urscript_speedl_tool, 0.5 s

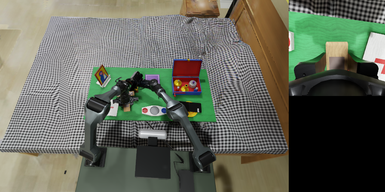R -111 1033 681, -82 40 41, -49 -12 -86, 0. L -104 1042 479, 2 99 -12, -99 0 -11, 43. Camera 1347, 1 88 47, 100 -2 0

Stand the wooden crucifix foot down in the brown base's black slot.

speedl(in_tool([0.000, -0.003, -0.003, 0.02, -0.03, 0.05]), a=5) # right
rq_move(255) # right
speedl(in_tool([0.022, -0.002, -0.029, 0.00, 0.00, 0.00]), a=5) # left
rq_move(255) # left
